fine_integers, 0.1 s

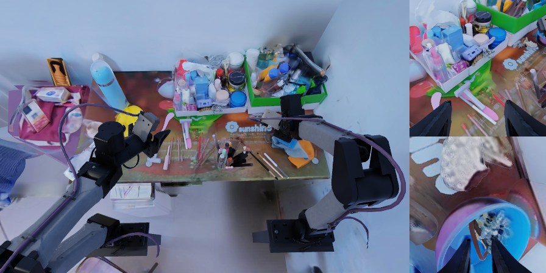R 380 -310 47, 42 -20 -89, 77 -44 46, 17. L 306 144 205, 68 -62 -39, -67 -74 1, 44. Camera -23 13 854, 42 -1 -91, -2 -100 0
38039,-30971,4726,23437,13771,3829,1719,30552,14392,20488,21732,-8222,14341,4370

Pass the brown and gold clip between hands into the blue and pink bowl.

38134,-30899,5429,23384,13716,3979,1728,30554,14394,20490,21733,-8220,14342,4468
